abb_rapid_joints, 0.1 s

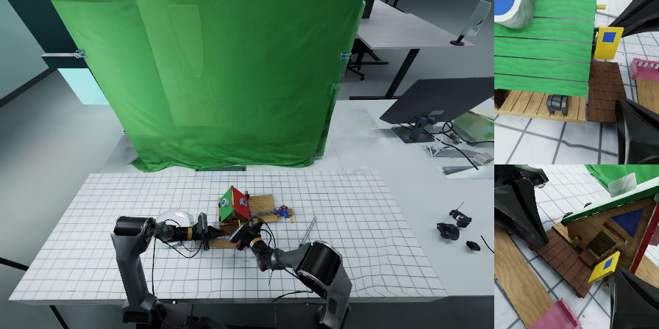R joints 54 108 -37 31 -46 -46, 313 -7 64, 77 41 -49, 63 -64 45, 0. L joints -2 119 -37 82 -64 -15, 296 94 22, 21 -88 -42, -97 -23 0, 0. Camera -58 -43 899, 65 2 -76, 2 -100 -1
T_ROB_R: MoveAbsJ [54.4,107.5,-36.7,31.0,-46.4,-46.1], vmax, fine, tool0;
T_ROB_R: g_MoveTo 0.0;
T_ROB_L: MoveAbsJ [-1.7,118.7,-37.0,82.2,-63.5,-15.1], vmax, fine, tool0;
T_ROB_L: g_MoveTo 0.0;

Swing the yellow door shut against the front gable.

T_ROB_R: MoveAbsJ [55.6,109.2,-39.6,33.2,-44.8,-47.5], vmax, fine, tool0;
